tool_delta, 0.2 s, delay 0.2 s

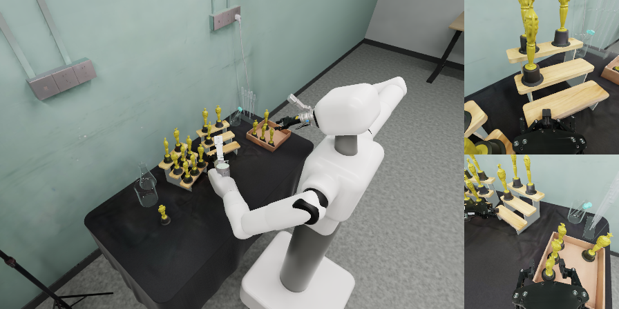R 260 937 1214, -82 52 24, 28 0 96, 48. L -85 1045 1091, -19 37 91, 98 0 20, 0. Camera 1115, 0 69 72, 100 0 0

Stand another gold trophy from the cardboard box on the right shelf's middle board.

R484510498499499500499
